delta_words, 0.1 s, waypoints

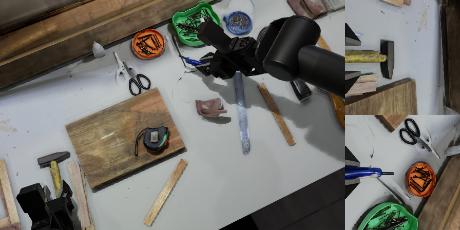R 88 894 404, -51 82 25, 44 0 90, 19. L -304 914 62, -23 71 67, 95 0 32, 38. Camera 968, 0 96 28, 100 0 0

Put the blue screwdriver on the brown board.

R left 39 up 2 near 29 ccw 10 close 18 L down 1 near 1 tipnear 1 cw 1 close 1
